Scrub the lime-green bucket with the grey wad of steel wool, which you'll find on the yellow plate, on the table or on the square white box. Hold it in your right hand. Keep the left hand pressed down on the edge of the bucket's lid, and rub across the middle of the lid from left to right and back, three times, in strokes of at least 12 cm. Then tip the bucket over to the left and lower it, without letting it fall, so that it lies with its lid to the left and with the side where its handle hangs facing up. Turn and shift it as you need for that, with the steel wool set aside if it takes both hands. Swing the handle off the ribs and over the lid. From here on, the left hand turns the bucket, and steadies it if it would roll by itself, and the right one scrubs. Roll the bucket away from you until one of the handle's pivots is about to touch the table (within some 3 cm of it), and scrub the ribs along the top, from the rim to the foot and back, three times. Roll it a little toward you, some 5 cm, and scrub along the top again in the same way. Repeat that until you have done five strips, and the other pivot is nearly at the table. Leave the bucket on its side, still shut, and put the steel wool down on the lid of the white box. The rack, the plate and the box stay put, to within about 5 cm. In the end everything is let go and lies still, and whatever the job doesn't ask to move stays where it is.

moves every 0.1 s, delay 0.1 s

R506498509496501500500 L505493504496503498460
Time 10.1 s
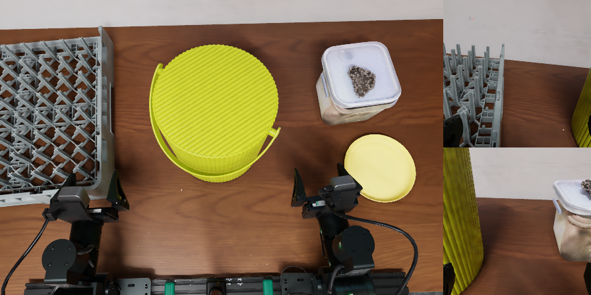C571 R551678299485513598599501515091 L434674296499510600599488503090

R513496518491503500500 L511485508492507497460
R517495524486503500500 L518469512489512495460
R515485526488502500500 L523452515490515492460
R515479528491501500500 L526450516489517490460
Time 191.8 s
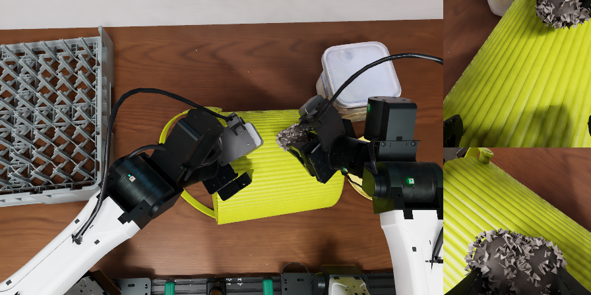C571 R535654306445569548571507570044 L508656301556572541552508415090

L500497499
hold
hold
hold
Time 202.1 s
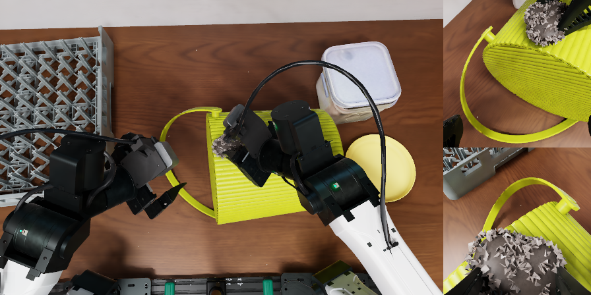C571 R504656304437566541556503583044 L477651294560563549556511418090

R491504498497500499500
R494505499497500499500
R496505499
R497504498
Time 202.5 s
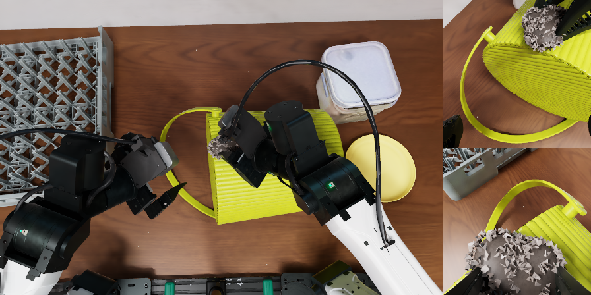C571 R502656304437567540556503583044 L477651294560563549556511418090

R497504498
R497504498
R497504499
R499504499
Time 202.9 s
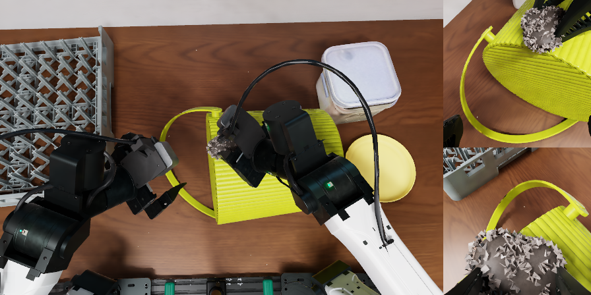C571 R501656304437567540556503583044 L477651294560563549556511418090

R500504499
R500504498
R500504498
R500504498
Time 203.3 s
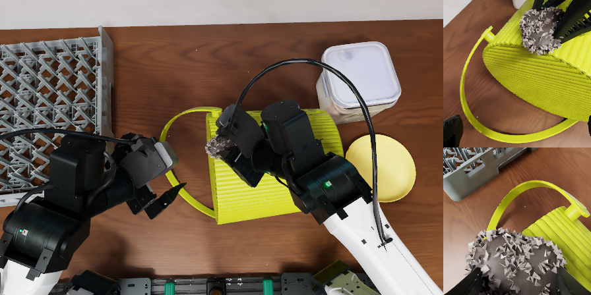C571 R501657304437567540556504583044 L477651294560563549556511418090

R501503499
R501503499
R500503499
R500503499
R500503499
R500503499
R500502499
R500502499
R500502499
hold
hold
R500502499
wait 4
R513504500499502500500
R525507500499504500500
R535508500499505500500
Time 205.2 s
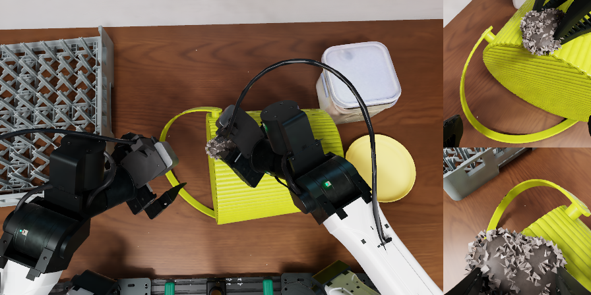C571 R503657303436566539556506582044 L477651294560563549556511418090

R541511502500507499500
R545512504500508497500
R548513505499508496500
R551513505499509496500
